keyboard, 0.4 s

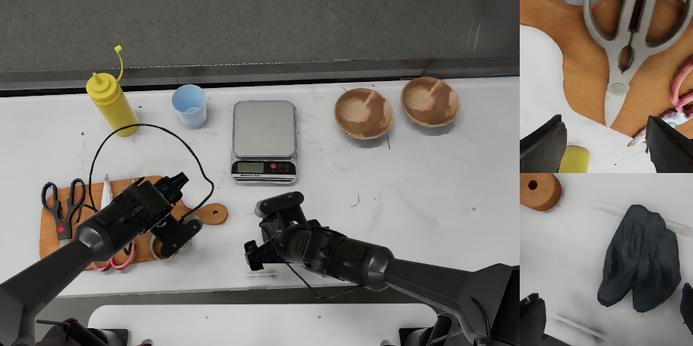R 21 803 195, -29 92 28, 91 18 38, 99. L -217 761 259, -20 92 32, -76 6 -65, 58. Camera 863, -1 92 39, 100 1 0

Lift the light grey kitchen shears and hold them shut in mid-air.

R> d2 f8 w24 i3 e15 l5 L> d3 r7 s1 i12 q32 l13 z2
